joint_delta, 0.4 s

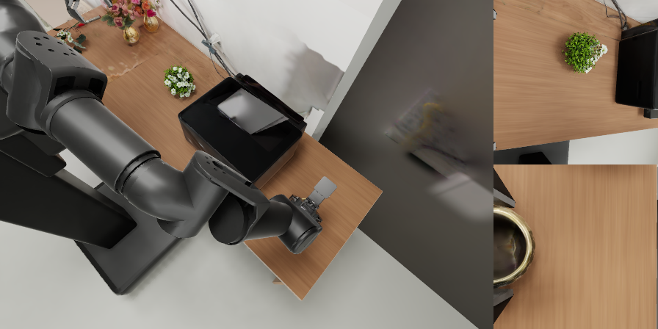R joints -49 -83 99 -65 -90 6 19, 338 -662 38, 50 1 -87, 1 -100 0, 80. L joints -25 110 -47 -130 46 4 -46, 285 289 258, 5 -59 -81, -100 -9 0, 107. Camera 12 -648 863, 33 27 -90, 69 -72 4

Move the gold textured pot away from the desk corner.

R500500500500500500500488
